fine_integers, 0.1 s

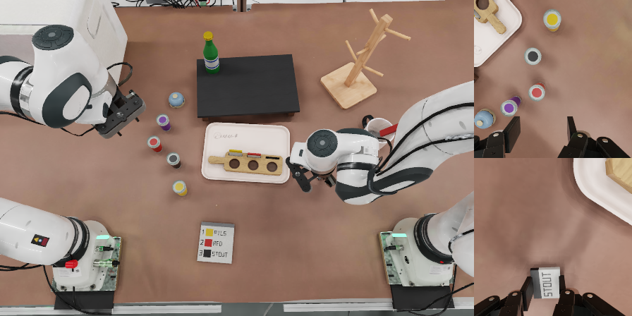R 229 -252 22, 13 -22 -97, 88 48 1, 35. L 300 346 261, 1 1 -100, -70 71 0, 58. Camera -96 26 1037, 35 1 -94, -1 -100 -2
22855,-25203,2246,14825,25031,-1788,3468,29966,34611,26100,-11895,28993,73,5831

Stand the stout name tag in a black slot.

22521,-24548,2957,17935,23094,-2359,0,29964,34616,26126,-11895,28996,77,5761
